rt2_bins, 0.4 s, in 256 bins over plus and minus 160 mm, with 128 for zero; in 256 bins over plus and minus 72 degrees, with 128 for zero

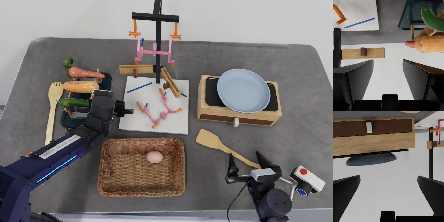R 239 -269 139, 97 15 -19, -13 99 9, 87. L 427 180 141, 85 3 -52, -1 100 4, 40. Camera -3 5 860, 48 -3 -88, 2 -100 4

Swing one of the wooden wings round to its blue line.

0 128 128 128 128 128 128 0 180 84 112 127 123 131 139
